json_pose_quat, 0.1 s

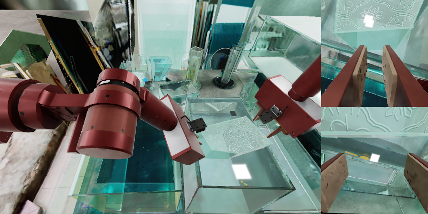R 614 -326 325, 17 -3 -99, 94 32 15, 54. L 554 -100 333, 23 -54 -81, -96 -27 -9, 13. Base. Head 0 44. Camera 317 -3 688, 72 -1 -69, 0 -100 1
{"right": {"position": [0.614, -0.326, 0.325], "rotation": [0.077, 0.581, 0.809, 0.036], "gripper": 0.054}, "left": {"position": [0.554, -0.100, 0.333], "rotation": [0.152, 0.749, -0.585, 0.272], "gripper": 0.013}, "base": [0.000, 0.000, 0.000], "head": [0.000, 0.766]}

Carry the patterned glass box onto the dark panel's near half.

{"right": {"position": [0.614, -0.326, 0.319], "rotation": [0.077, 0.582, 0.809, 0.036], "gripper": 0.053}, "left": {"position": [0.553, -0.100, 0.325], "gripper": 0.011}}
